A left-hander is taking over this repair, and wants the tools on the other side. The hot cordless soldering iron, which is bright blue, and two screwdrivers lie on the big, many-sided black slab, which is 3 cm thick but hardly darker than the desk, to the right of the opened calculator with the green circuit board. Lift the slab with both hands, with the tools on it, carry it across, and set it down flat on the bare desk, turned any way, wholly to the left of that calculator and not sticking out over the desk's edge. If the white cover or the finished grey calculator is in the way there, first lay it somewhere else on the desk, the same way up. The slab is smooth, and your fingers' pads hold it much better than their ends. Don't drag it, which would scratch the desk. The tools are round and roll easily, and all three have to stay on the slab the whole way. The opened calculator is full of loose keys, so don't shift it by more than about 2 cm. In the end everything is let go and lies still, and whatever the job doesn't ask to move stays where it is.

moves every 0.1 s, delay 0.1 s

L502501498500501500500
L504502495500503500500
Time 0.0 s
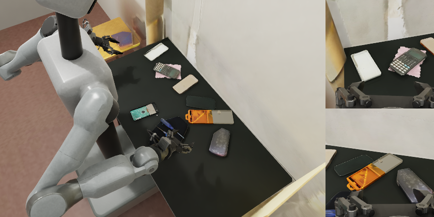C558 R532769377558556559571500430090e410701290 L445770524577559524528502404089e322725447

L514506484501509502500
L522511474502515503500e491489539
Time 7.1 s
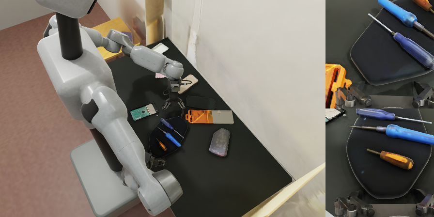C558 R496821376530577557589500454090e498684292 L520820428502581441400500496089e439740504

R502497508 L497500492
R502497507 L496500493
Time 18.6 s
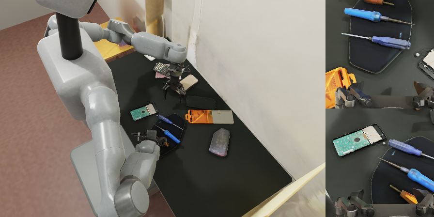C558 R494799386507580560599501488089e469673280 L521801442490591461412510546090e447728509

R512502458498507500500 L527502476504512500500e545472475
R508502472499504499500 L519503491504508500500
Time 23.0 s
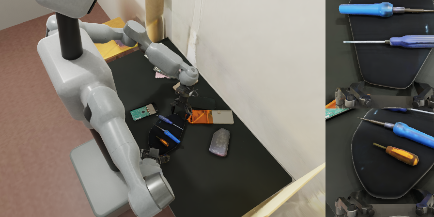C558 R498821378512581557598500480089e492679288 L526819429486593466419508558090e464720496

R502498508 L495501495
R502497508 L495501495
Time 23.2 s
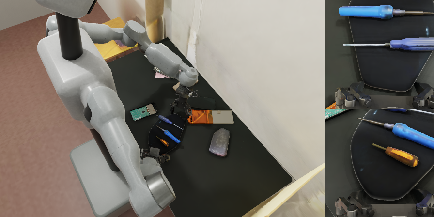C558 R498821379512581557598500480089e493680288 L526819428486593466419509558090e464720496

R503497507 L495501495
R503496507 L495501494
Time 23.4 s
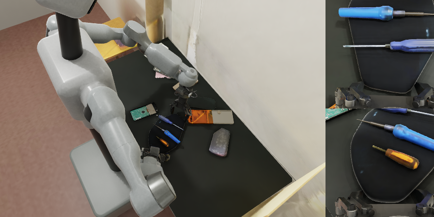C558 R498821379512581557598500480089e493680289 L526819428486593467419508558090e464720496

R504495508 L494501492
R505495509 L493501491
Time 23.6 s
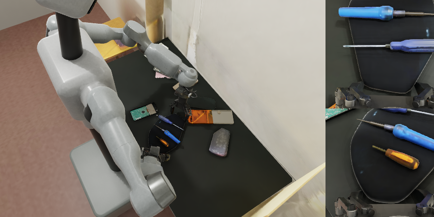C558 R498821379511582557598501480090e493680289 L525819428486593467419508557090e464720496

R505494509 L493501491
R505494510 L492501490
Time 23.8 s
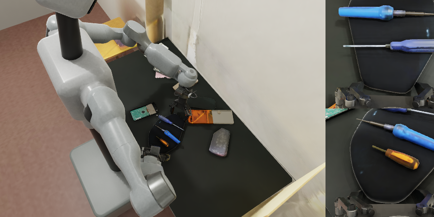C558 R498821379511582556598501480090e493680289 L525819428487594467418508557090e463720496

R505494510 L493501490
R505494509503500499500 L493501490
